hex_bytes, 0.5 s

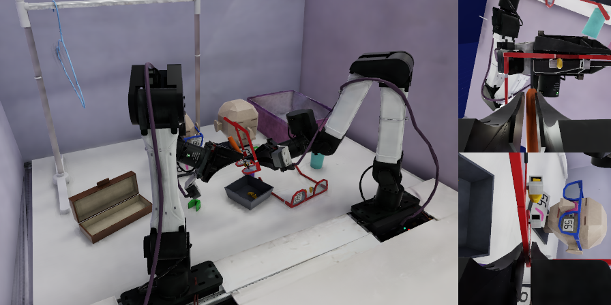R 61 517 869, -94 28 -20, -32 -91 25, 4. L 23 459 785, 91 41 2, -18 35 92, 13. Camera 610, 0 49 87, 100 -1 0

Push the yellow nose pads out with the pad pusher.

800800800800800800FFF7FF8087FF7F180D7FCFFF
